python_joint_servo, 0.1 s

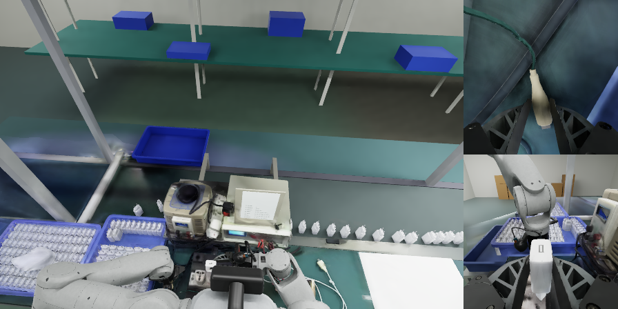R joints -99 -61 69 -135 10 31 60, 216 94 238, -1 96 -26, 100 0 -1, 23. L joints 156 7 -111 -130 44 -9 -53, 216 290 12, 8 2 -100, -34 94 -1, 28. Camera -110 6 1178, 70 4 -71, 8 -100 2
right.servo_j([-1.721, -1.072, 1.203, -2.352, 0.170, 0.550, 1.046])
right.gripper.move(0.023)
left.servo_j([2.728, 0.114, -1.931, -2.276, 0.769, -0.162, -0.920])
left.gripper.move(0.028)

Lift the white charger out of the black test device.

right.servo_j([-1.718, -1.075, 1.205, -2.359, 0.172, 0.549, 1.047])
right.gripper.move(0.000)
